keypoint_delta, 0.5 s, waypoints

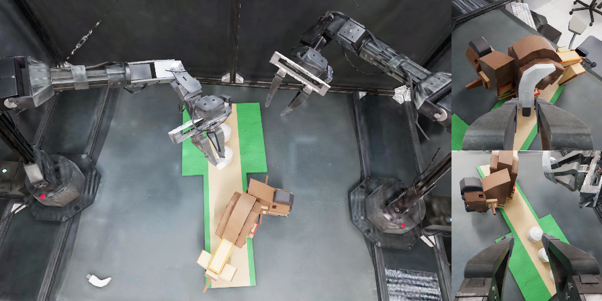R 130 616 418, -52 58 -63, -85 -28 44, 35. L -10 646 293, 43 58 -69, -79 -14 -60, 15. Camera 867, 1 90 44, 100 -1 0

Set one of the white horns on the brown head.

R498506501504499496496497500 L526511562575453522541458511
